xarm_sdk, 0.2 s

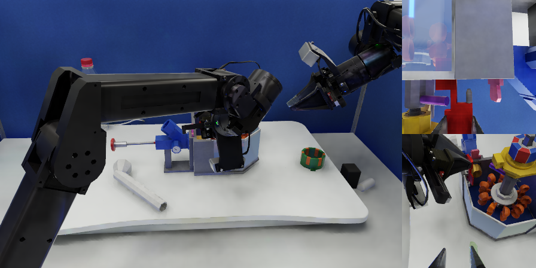R 388 -212 203, 18 80 -58, 97 -23 -1, 18. L 430 -41 139, 84 19 -50, -22 98 0, 22. Camera -209 29 465, 88 -6 -48, -7 -100 0
right.set_servo_cartesian([387.8, -211.6, 202.5, -179.3, -54.8, 76.1])
right.set_gripper_position(176)
left.set_servo_cartesian([430.1, -41.2, 139.0, 179.6, 59.8, -167.6])
left.set_gripper_position(211)

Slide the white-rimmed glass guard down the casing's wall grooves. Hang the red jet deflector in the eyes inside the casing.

right.set_servo_cartesian([387.8, -211.7, 202.6, -179.4, -54.8, 76.1])
right.set_gripper_position(180)
left.set_servo_cartesian([430.2, -42.8, 134.9, 180.5, 59.6, -166.8])
left.set_gripper_position(0)
